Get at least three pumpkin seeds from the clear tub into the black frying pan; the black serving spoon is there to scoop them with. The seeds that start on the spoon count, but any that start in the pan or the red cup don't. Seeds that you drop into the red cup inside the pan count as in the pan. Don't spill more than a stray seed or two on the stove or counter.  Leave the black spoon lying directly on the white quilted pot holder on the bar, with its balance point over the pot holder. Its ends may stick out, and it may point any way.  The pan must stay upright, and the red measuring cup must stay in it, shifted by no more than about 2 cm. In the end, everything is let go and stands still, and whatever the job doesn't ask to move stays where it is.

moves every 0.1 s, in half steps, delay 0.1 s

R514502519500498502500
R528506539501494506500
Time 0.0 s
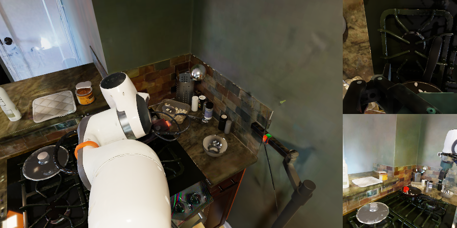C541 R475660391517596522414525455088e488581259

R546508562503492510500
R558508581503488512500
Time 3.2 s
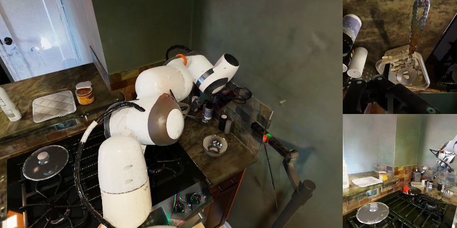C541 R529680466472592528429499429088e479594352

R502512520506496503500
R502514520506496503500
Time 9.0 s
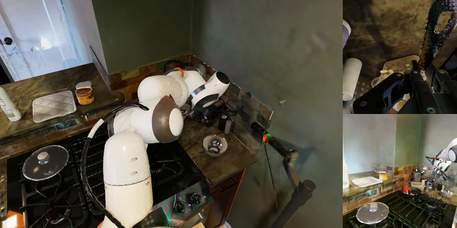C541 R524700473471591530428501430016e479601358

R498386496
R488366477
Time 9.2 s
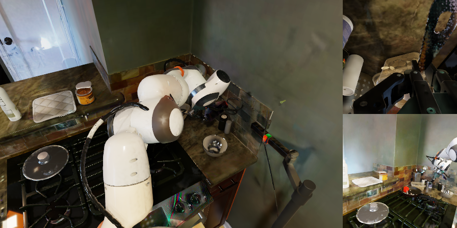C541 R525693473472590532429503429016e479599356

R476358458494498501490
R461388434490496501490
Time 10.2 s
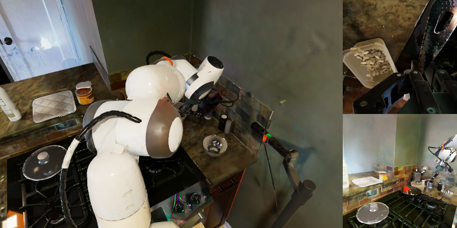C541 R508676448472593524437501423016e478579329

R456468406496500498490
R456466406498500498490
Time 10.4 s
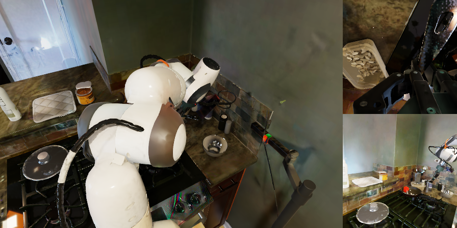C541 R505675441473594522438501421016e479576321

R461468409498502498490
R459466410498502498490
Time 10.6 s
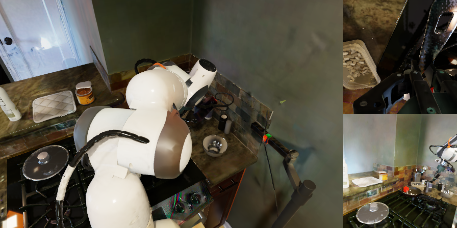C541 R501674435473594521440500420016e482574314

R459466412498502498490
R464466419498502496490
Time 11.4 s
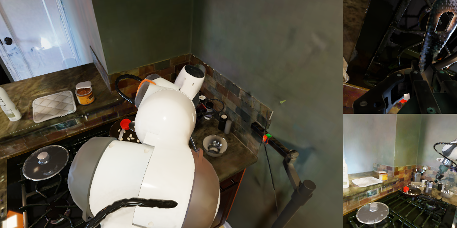C541 R490671418473594518445500417016e488573294

R514480479498510496490
R516480482498510496490
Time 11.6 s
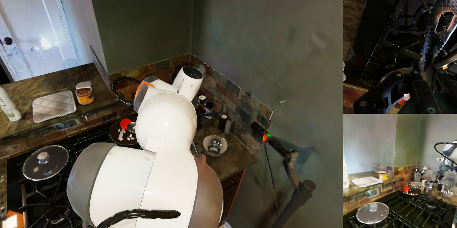C541 R489671417473594518445500417016e489573292

R517482484498510496490
R517482484498510496490
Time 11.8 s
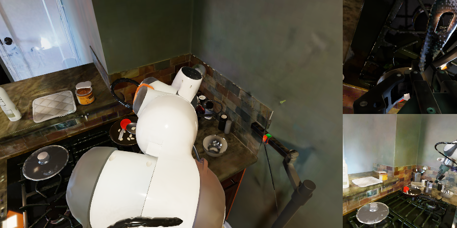C541 R488671416473594518445500416016e489573290

R519482488498510496490
R521484492498510496490
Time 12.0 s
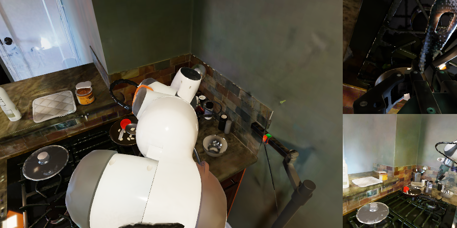C541 R487671415473595518446500416016e489573289

R524484498498512496490
R526484499498512496490
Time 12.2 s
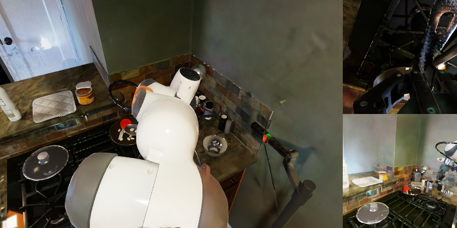C541 R487670414473594518446500416016e490573288

R528484501498512496490
R528484503498512496490
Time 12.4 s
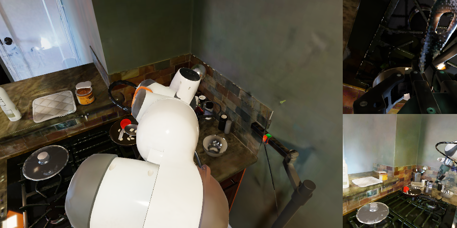C541 R487670414473594518446500416016e490573288

R528484503498512496490
R528486503498512496490
R528486503498512496490
R528486503498512496490
R528484503498512496490
R526484503498512496490
R524484504498510496490
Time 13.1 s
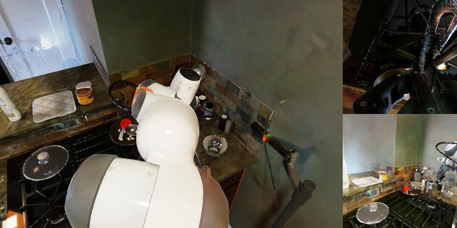C541 R488670414474595518444501417016e490573288

R519486504498508498490
R519488504498508498490
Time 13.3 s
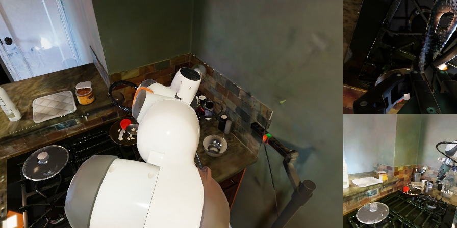C541 R488670414474595518444501417016e490573288

R517488504498508498490
R517488504498508498490
R517488504498508498490
R517488504498508498490
R517488504498508498490
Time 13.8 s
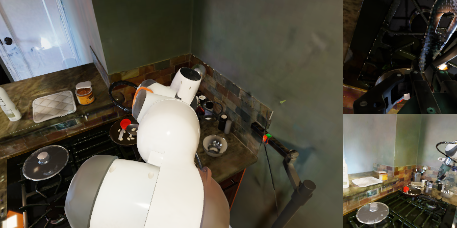C541 R488670414474595519444501417016e490573287

R517488504498506498490
R513490505
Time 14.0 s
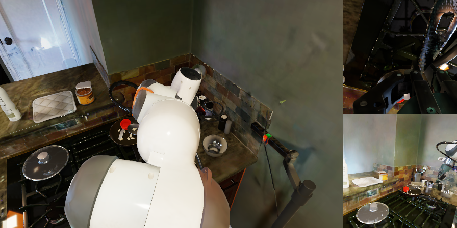C541 R489669414475595519442501419016e490573287

R506494503
R504498500
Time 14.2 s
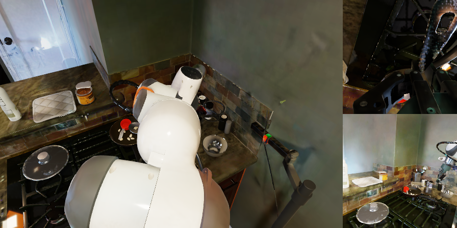C541 R490669414475595520441501419016e490573287

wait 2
R498492502491500493490
R495486507486500485490
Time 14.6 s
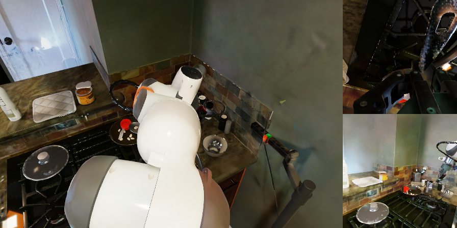C541 R490668414477595519441502419016e490573287

R485474514480500476490
R480468522473500469490
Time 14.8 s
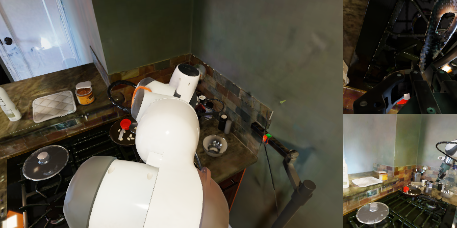C541 R489666414480597517441502419016e489573288

R475468531468500463490
R472470537466500459490
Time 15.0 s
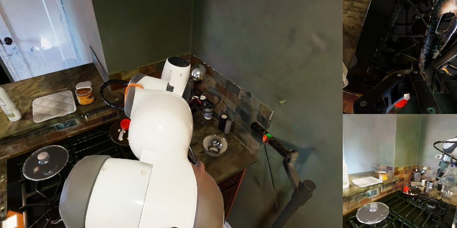C541 R486662415491599509442502419016e486572291

R466472544466500459490
R461474548466500457490
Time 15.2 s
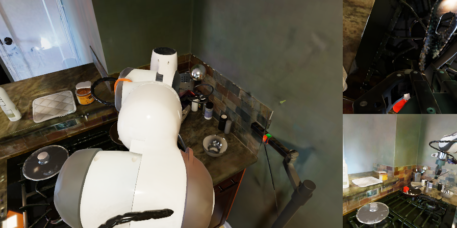C541 R484659417501600502442502419016e483572297

R455472553466502457490
R449470557464502457490
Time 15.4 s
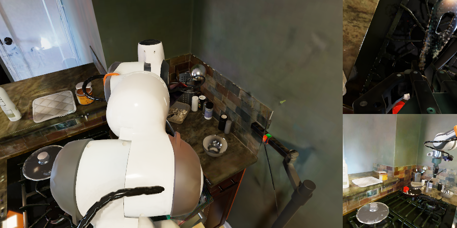C541 R481657419508600497442502419016e480572302

R447470558466502461490
R451474557468500465490
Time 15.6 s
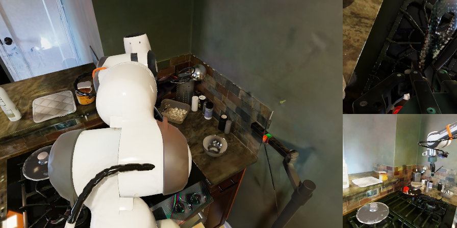C541 R476654422520597488442502419016e475573311

R459480552473500469490
R472490541480500478490
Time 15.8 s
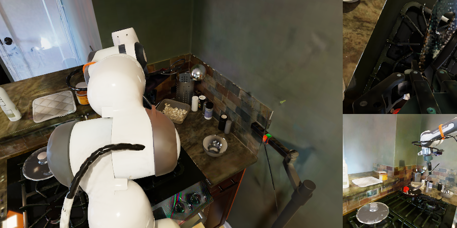C541 R473652425527595483442502419016e471575318

R477492534482502482490
R479492526484502485490
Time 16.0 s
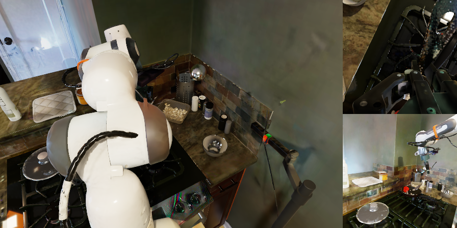C541 R472651427530593480442502419016e469576323

R478492522486500485490
R476492520487500487490
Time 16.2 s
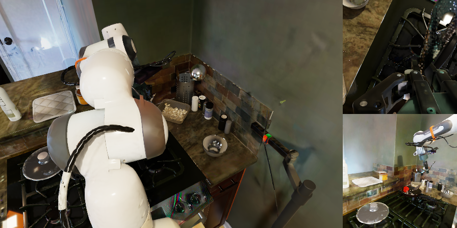C541 R472650428532592479441502419016e468577325

R476496519487500487490
R476498517487500489490
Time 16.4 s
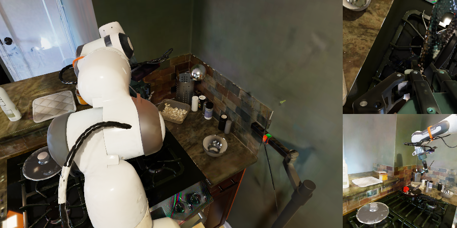C541 R470649429535591477441502419016e466578327

R478498516487500489490
R480500516489498489490
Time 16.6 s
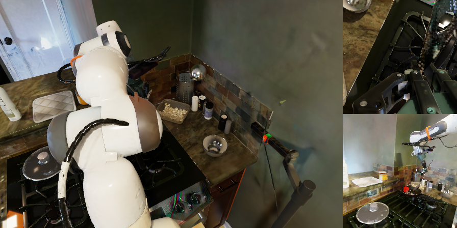C541 R469649430536590475441502419016e465580329

R483502512491498491490
R485506510491498495490
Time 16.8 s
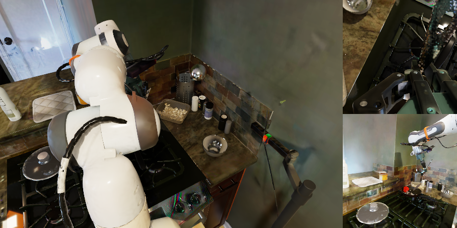C541 R469648431538589475441502419016e464581331

R488506505494500497490
R490506503494500497490
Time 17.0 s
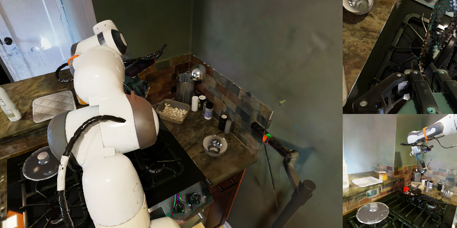C541 R469648431539589474441502419016e464581332

R490508501494500497490
R490508501494498497490
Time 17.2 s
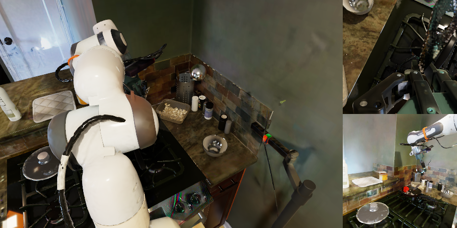C541 R469648432539589474441502419016e463581332

R490508501494498497490
R490508501494498499490
R490508501494498499490
R490510501494498499490
R490510501494498499490
R490510501494498499490
R490510501494498499490
R490510501494498499490
R490508501494498499490
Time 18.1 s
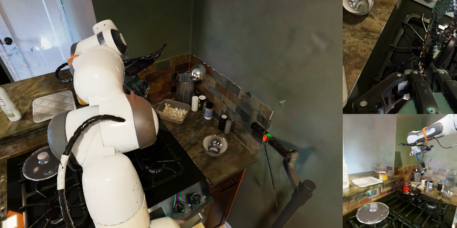C541 R468649431539588473441502419016e463582333

R492506501
R494502501
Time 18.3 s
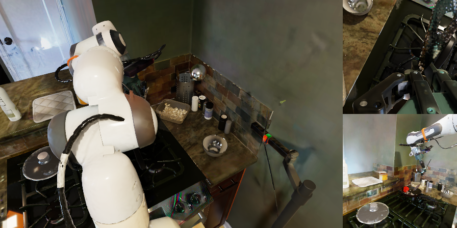C541 R467649432540588473441501419016e462582334

hold
hold
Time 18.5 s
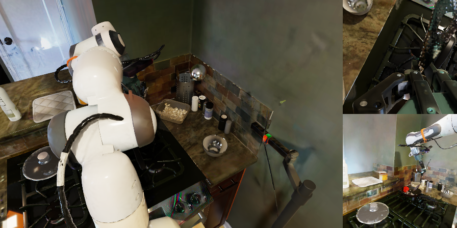C541 R467649432540587472441501419016e462582334

hold
hold
